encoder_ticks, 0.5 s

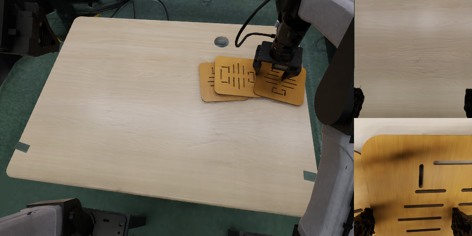R joints 3 137 115 -67 2 14, 464 -208 20, 1 -4 -100, -20 -98 4, 72. L joints 12 77 98 -85 6 11, 270 272 306, 45 -1 -89, -1 -100 0, 94. Camera 55 -12 547, 41 10 -91, 13 -99 -5
2082,3607,3352,1285,2072,2209,72,2181,2923,3164,1082,2114,2172,94

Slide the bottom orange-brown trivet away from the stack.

2038,3590,3311,1301,2095,2153,72,2181,2923,3164,1082,2114,2172,94
